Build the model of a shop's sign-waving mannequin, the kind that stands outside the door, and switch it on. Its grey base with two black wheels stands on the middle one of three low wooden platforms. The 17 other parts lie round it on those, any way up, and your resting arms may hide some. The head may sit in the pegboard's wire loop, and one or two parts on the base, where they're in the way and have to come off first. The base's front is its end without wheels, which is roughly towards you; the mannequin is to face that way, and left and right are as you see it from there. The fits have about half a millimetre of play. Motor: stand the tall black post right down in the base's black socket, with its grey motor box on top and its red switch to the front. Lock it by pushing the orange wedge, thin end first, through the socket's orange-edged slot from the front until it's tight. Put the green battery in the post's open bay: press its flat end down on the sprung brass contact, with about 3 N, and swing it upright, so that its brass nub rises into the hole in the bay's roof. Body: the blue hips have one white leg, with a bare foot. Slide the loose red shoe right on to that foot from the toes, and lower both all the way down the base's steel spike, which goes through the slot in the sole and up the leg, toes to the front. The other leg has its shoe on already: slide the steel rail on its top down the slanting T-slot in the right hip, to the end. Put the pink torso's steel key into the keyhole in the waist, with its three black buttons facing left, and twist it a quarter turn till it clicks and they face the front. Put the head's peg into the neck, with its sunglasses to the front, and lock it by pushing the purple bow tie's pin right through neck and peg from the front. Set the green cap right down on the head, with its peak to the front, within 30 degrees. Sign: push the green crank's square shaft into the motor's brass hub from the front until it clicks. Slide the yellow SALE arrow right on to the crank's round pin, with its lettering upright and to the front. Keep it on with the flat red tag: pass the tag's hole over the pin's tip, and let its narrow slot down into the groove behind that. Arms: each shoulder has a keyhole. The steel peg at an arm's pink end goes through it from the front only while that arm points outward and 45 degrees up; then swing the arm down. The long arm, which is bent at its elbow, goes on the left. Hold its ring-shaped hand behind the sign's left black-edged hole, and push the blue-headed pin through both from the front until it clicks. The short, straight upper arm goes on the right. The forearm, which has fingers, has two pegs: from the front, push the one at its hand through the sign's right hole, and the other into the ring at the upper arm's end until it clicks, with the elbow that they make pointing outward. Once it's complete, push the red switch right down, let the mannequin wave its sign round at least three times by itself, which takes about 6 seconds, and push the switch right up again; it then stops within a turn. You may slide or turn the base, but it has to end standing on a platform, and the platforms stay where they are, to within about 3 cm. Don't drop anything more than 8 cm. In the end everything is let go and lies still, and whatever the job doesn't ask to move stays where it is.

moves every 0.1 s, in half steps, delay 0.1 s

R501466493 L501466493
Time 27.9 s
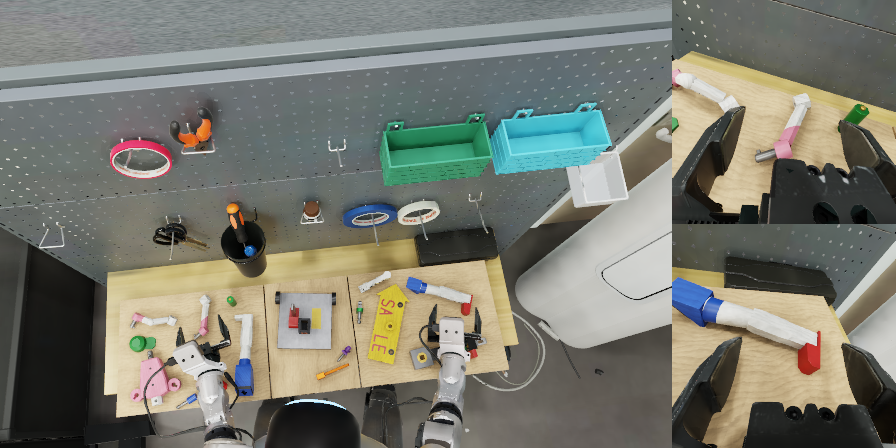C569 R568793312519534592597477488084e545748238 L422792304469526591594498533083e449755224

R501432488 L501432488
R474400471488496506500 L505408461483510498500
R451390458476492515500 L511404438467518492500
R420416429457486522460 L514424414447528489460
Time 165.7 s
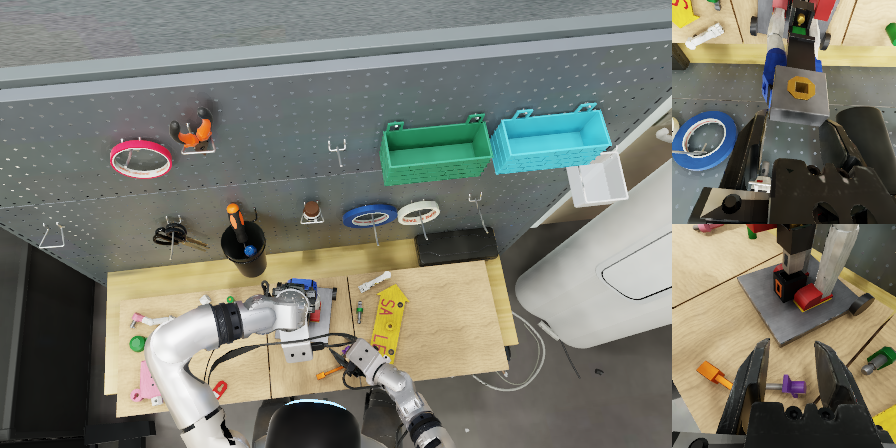C569 R499793292428543554560502580037e547749232 L480753311503590543400501505044e438696277

L508498503
L508496498
L507496496
L505498493
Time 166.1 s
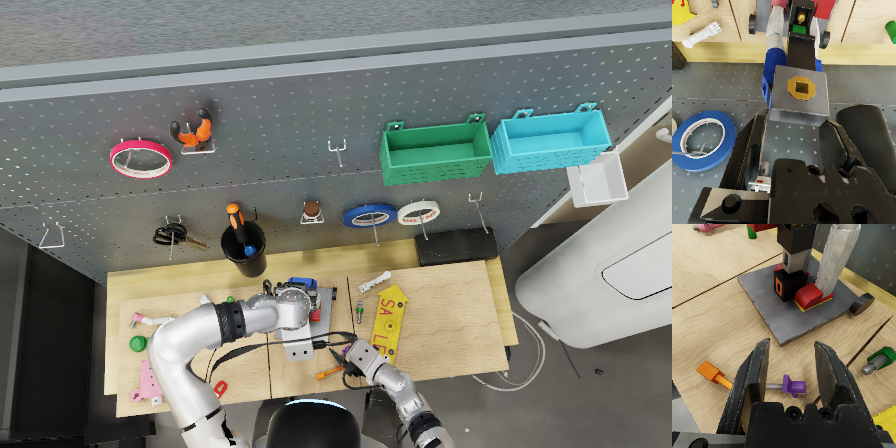C569 R499793292428543554560502580037e547749232 L480753311502590543400500504044e439696278

L503498492
L502498495
L501498502
L502502504
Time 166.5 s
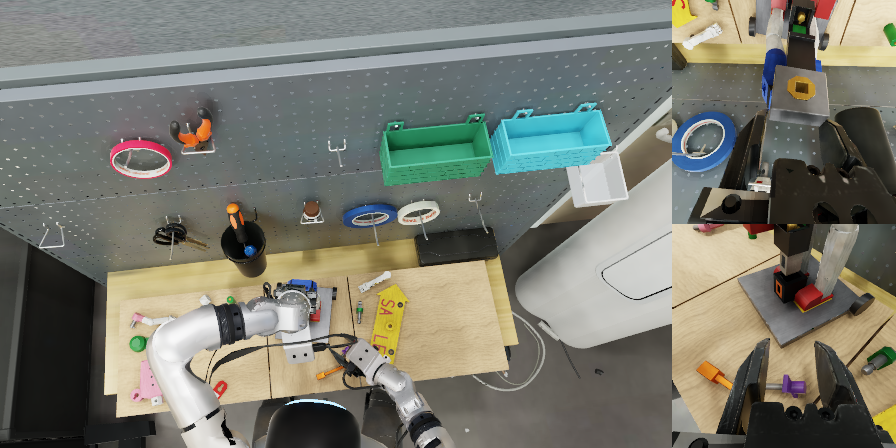C569 R499793292428543554560502580037e547749232 L480754311502590543400500504044e438696278

L500502504
L500502504
hold
hold
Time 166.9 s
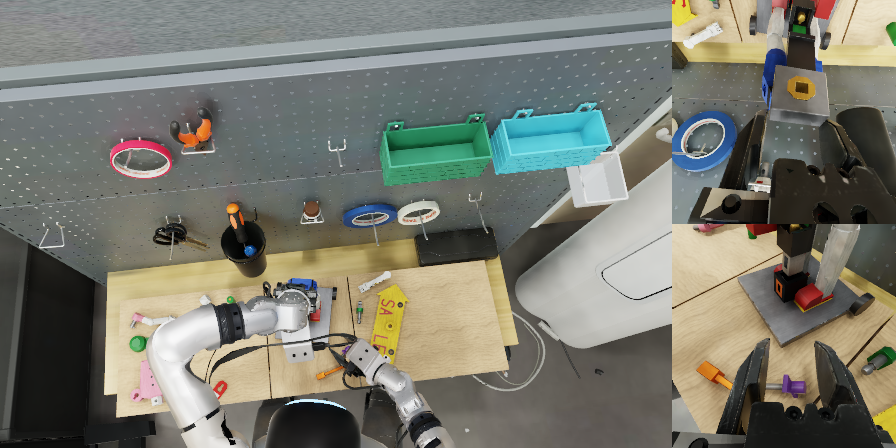C569 R499793292428543554560502580037e547749232 L480754311503590543400501504044e438697278

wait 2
L501494502504502498490
L502488504506502499490
L502482504509502500490
L503478505511500499490
L502480508511500499490
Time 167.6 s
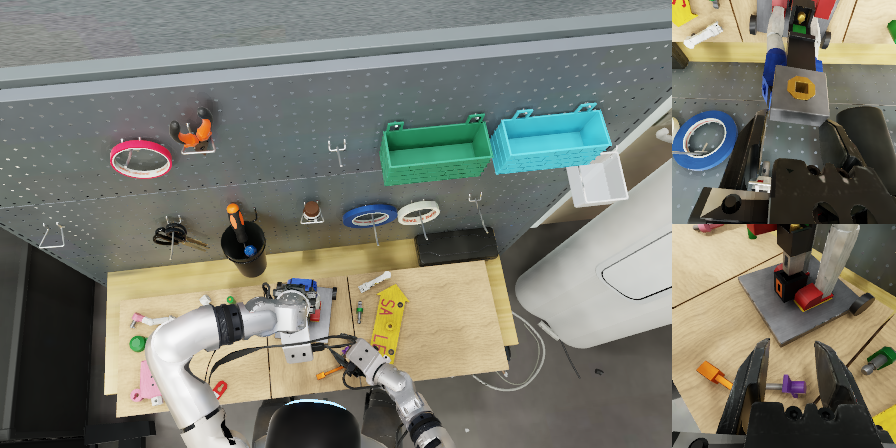C569 R499793292428543554560502580037e547749232 L480754311503589545400500506044e438697277

L503482510508500498490
L505482509508500498490
L504484507506500499490
L504484507506500499490
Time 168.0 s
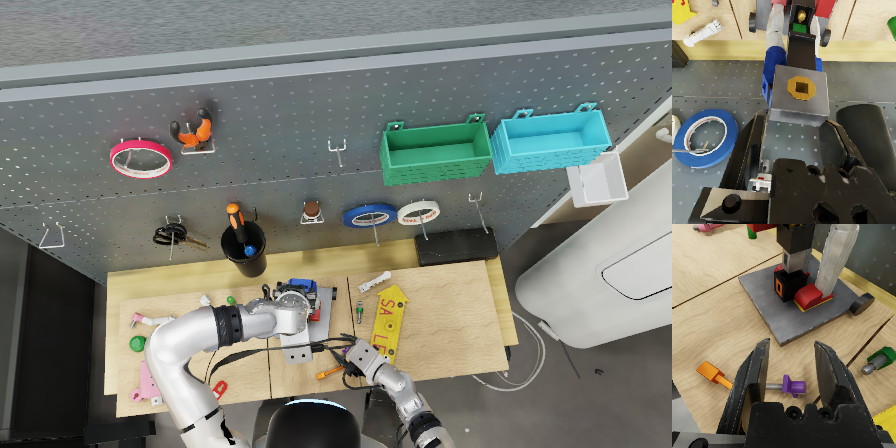C569 R499793292428543554560502580037e547749232 L480753311503589546400500506044e438696277

L504484507505500497490
L504484507505500497490
L504484507505500497490
L504484507506500499490
L504484507506500499490
L504488507
L505490504
L505490504
L505490504
L505490504
L505490504
L505492504
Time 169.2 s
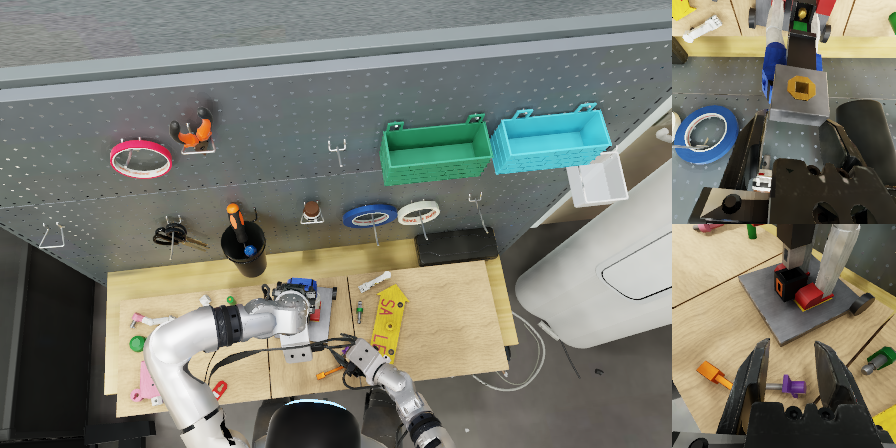C569 R499793292428543554560502580037e547749232 L480752312503588547400500506044e438696277

L504494503
L503496501
hold
hold
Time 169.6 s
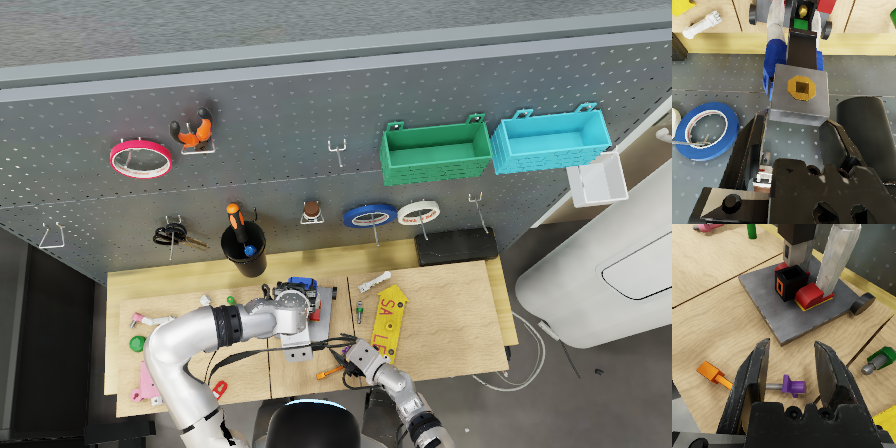C569 R499793292428543554560502580037e547749232 L480751312503588548400500506044e437696277

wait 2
L501500502505500497490
L500502504512502496490
L500502504510502497490
L500504500
L499506498
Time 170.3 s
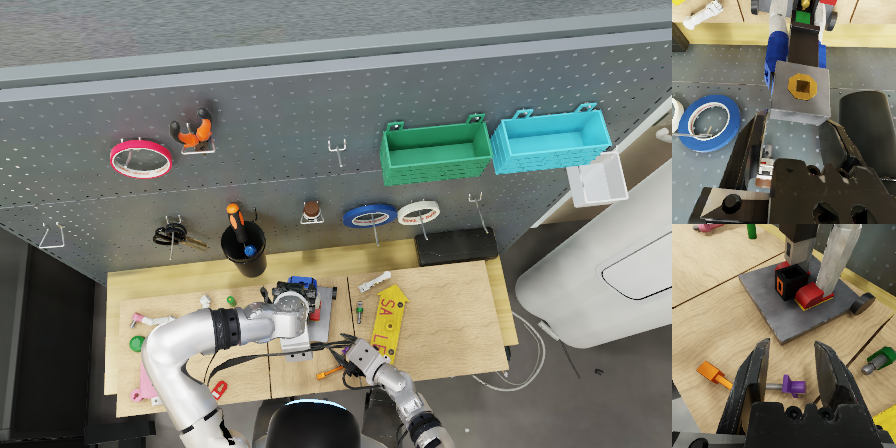C569 R499793292428543554560502580037e547749232 L480750313504585553400501506044e437696277

L500508496
L498508496
L499508498
L498508496
L498508496
L498508496
L498508496
L500508496
L498508496
L498508496
L499506498506500499490
L500506500515500499490
L500506500513500500490
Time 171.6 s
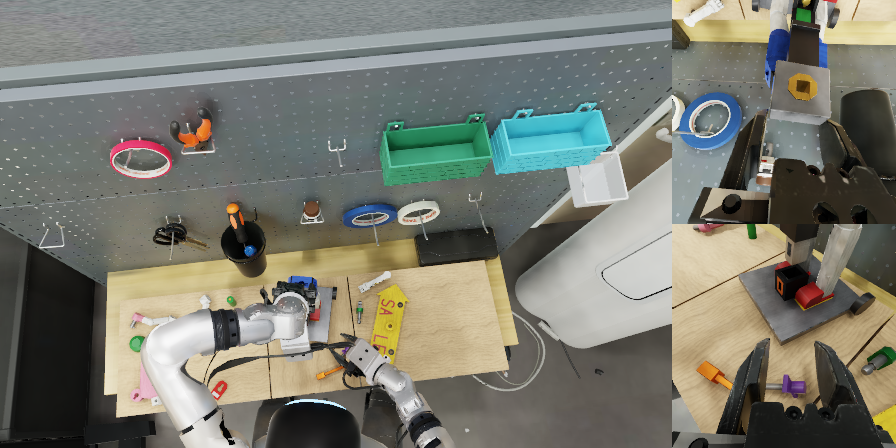C569 R499793292428543554560502580037e547749232 L480750313505582557400502507044e436696276

L500504500507500501490
L499506498
L498506496
L498506496
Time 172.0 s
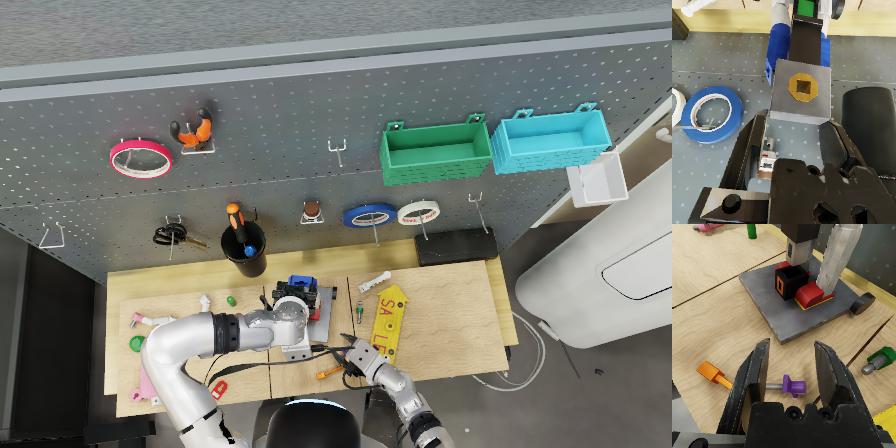C569 R499793292428543554560502580037e547749232 L480750314505580560400502506044e436697277

L498506496
L498506496
L498506496
L498506496
L498506496
L498506496
L498506496
L498506496
L499504498
L497504499
L497504499
L499504498509500500490
L498504496518500500490
L499502498515500499490
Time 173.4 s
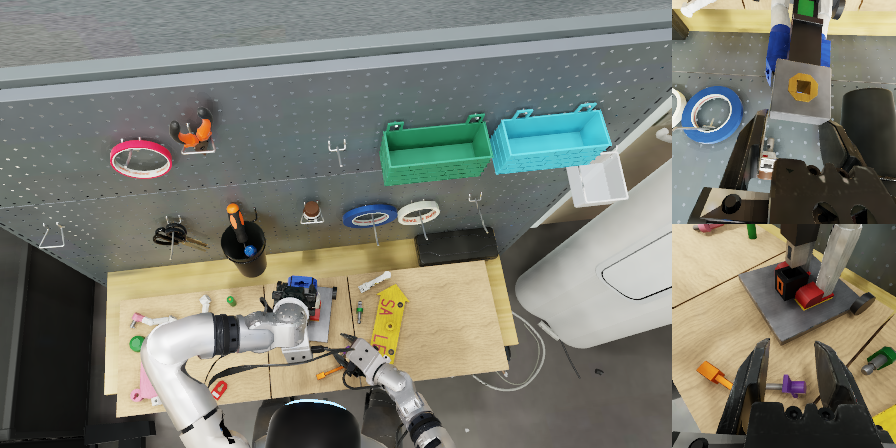C569 R499793292428543554560502580037e547749232 L480752313506578563400502507044e436698277

L499498503511500499490
L499496503
hold
hold
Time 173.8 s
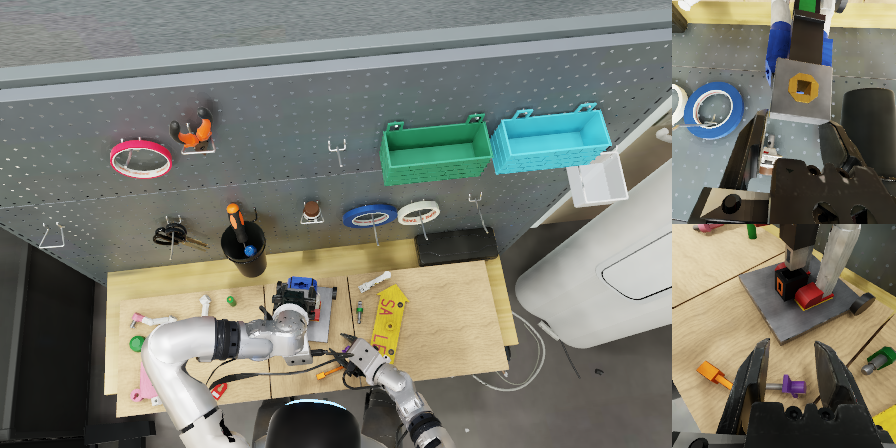C569 R499793292428543554560502580037e547749232 L480752313506575566400502507044e436699277

hold
hold
L500498500506500499490
L498500496513500500490
L502500499513500500490
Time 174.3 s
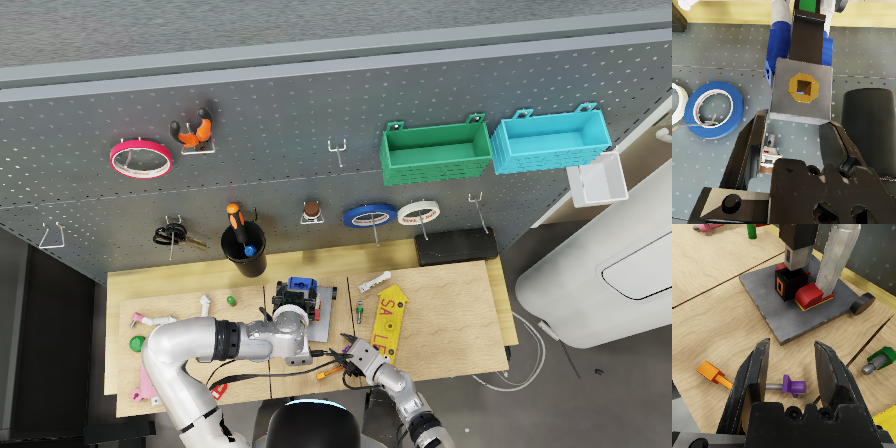C569 R499793292428543554560502580037e547749232 L480751313506573568400502507044e436700277

L506500503509500500490
L505500506
L503502510
L500502509
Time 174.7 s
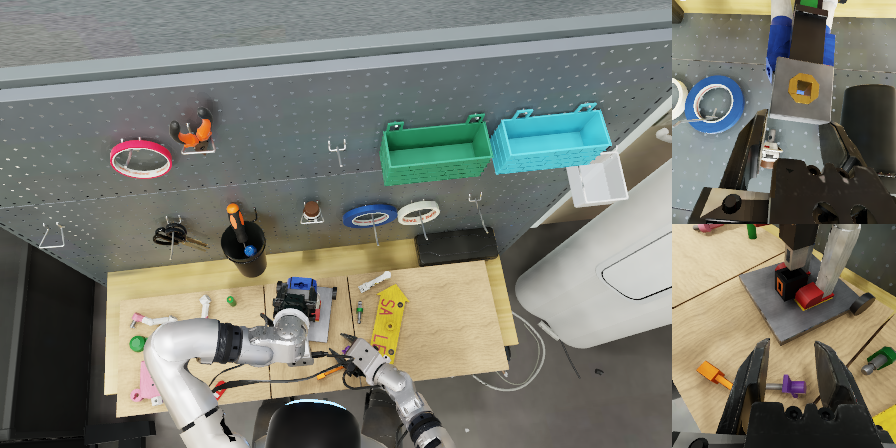C569 R499793292428543554560502580037e547749232 L480751313506570571400501507044e436701277

L497504508
L493504504
L491504500
L490504494
